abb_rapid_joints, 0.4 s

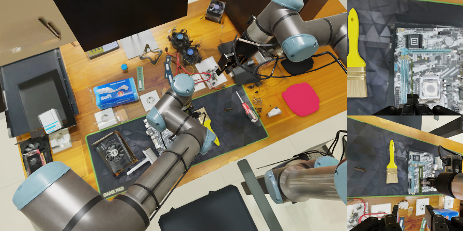R joints 82 -93 103 -94 -62 -13, 468 -231 291, -3 48 -87, -5 87 48, 45. L joints 30 -63 95 -120 -89 -62, 431 -37 79, 0 5 -100, -5 100 5, 3. Camera 126 109 1082, 30 -13 -95, -38 -92 0
T_ROB_R: MoveAbsJ [81.5,-93.0,103.3,-93.7,-62.0,-13.4], vmax, fine, tool0;
T_ROB_R: g_MoveTo 45.2;
T_ROB_L: MoveAbsJ [30.2,-63.0,95.0,-119.6,-88.7,-62.1], vmax, fine, tool0;
T_ROB_L: g_MoveTo 2.8;

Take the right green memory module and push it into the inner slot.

T_ROB_R: MoveAbsJ [81.5,-93.1,103.1,-93.6,-62.1,-13.5], vmax, fine, tool0;
T_ROB_R: g_MoveTo 45.7;
T_ROB_L: MoveAbsJ [30.0,-61.6,95.0,-119.9,-88.1,-62.5], vmax, fine, tool0;
T_ROB_L: g_MoveTo 0.0;
